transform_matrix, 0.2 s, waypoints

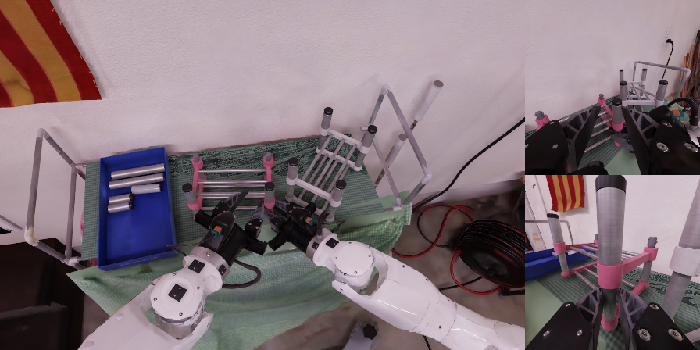R 606 59 41, 78 58 -24, 59 -81 -4, 16. L 564 97 176, 77 -58 -27, -61 -80 -1, 41. Camera 264 126 813, 49 -8 -87, -16 -99 0
right matrix: 0.214 0.592 0.777 0.606 0.112 -0.805 0.582 0.059 0.970 -0.037 -0.238 0.041; gripper: 0.016
left matrix: 0.203 -0.605 0.770 0.564 -0.171 -0.796 -0.580 0.097 0.964 -0.014 -0.265 0.176; gripper: 0.041

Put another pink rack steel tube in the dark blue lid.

right matrix: 0.217 0.590 0.778 0.607 0.115 -0.806 0.580 0.056 0.969 -0.036 -0.242 0.039; gripper: 0.000
left matrix: 0.200 -0.591 0.782 0.571 -0.104 -0.806 -0.583 0.083 0.974 0.035 -0.223 0.162
